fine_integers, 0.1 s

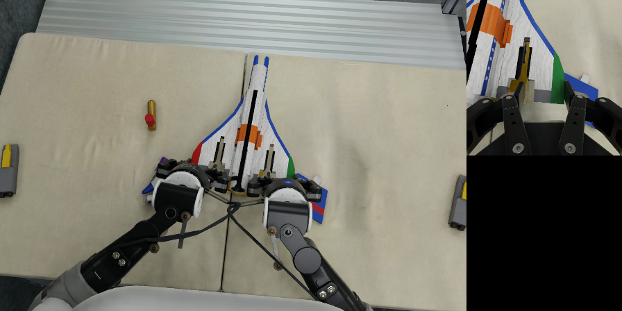R 420 -103 110, 60 -1 -80, -1 -100 0, 53. L 434 66 109, 59 -8 -80, 16 99 3, 53. Camera 98 -28 962, 39 3 -92, 8 -100 0
41979,-10299,10984,29731,-89,9975,5313,43371,6595,10949,2171,24905,-363,5280

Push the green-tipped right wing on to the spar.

42065,-10586,11088,29674,-158,9958,5366,43370,6595,10948,2181,24919,-369,5370
